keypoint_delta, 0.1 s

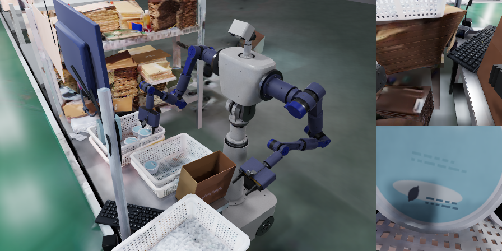R -263 1056 1482, -13 99 -11, -79 -3 61, 82. L 243 961 902, -78 35 -51, -55 0 84, 82. Camera 1188, 0 56 83, 100 0 0

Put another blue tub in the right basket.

R504476506504498500504501500 L499499502500499499500499499
